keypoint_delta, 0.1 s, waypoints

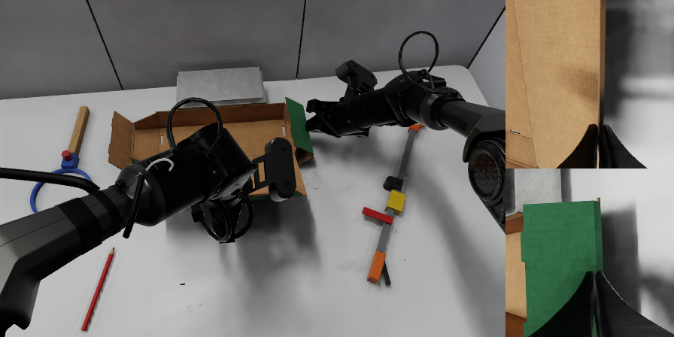R 116 620 505, -58 72 39, 79 61 6, 0. L -41 545 301, -3 94 34, 9 34 -94, 2. Camera 677, 0 84 55, 100 0 0

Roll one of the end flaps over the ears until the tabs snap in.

R496505499498502493498502493 L500500500500498504501501495
